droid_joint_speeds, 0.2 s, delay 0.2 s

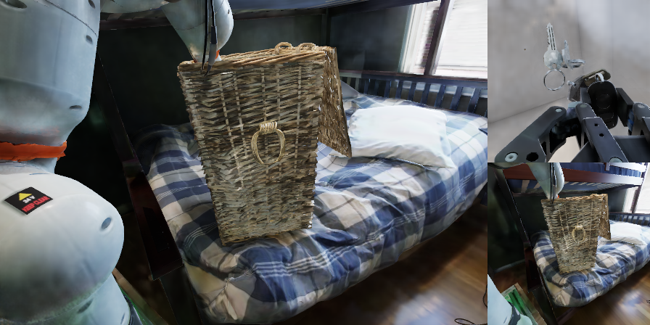R joints 13 29 1 -111 25 127 -45, 537 210 160, -26 30 -92, -60 70 39, 31. Camera 19 -300 573, 65 60 -46, 63 -77 -10

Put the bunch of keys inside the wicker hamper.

[0.00, -0.01, 0.00, -0.01, -0.01, 0.00, 0.00, 0.35]
